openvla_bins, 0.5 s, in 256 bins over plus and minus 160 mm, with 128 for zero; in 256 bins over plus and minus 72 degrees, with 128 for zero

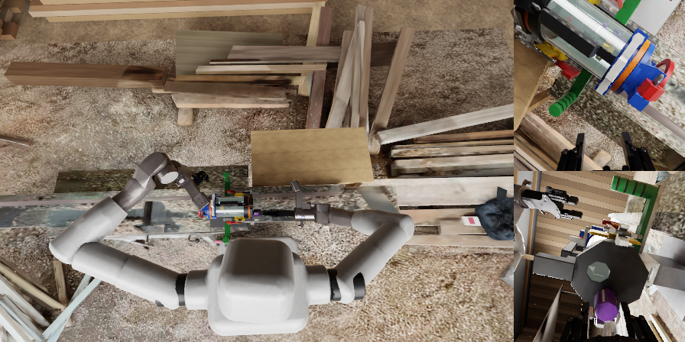R 19 176 1186, -100 -1 -2, -2 10 100, 37. L -219 52 1131, 26 26 93, -77 63 3, 45. Camera 1349, -1 -32 -95

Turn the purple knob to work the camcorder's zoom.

174 125 119 128 128 128 134 128 128 128 128 128 128 165
